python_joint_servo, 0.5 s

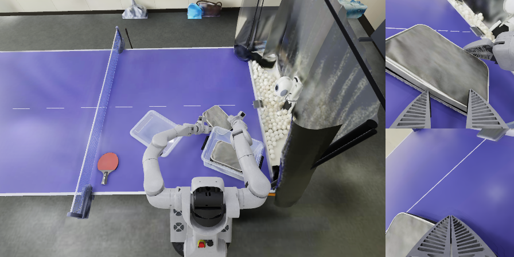R joints 34 11 152 -53 -112 -6 16, 760 -259 28, 68 2 -73, -48 -75 -46, 0. L joints -22 17 117 -57 -119 11 -6, 647 -104 45, 40 -62 -68, -47 -77 43, 75. Camera -145 45 1517, 47 1 -88, 0 -100 -2
right.servo_j([0.597, 0.199, 2.654, -0.933, -1.956, -0.107, 0.279])
right.gripper.move(0.000)
left.servo_j([-0.384, 0.298, 2.050, -0.990, -2.075, 0.186, -0.112])
left.gripper.move(0.075)

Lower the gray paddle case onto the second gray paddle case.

right.servo_j([0.627, 0.088, 2.728, -0.923, -1.908, -0.286, 0.286])
left.servo_j([-0.324, 0.325, 2.044, -1.026, -2.048, 0.014, -0.102])
left.gripper.move(0.074)
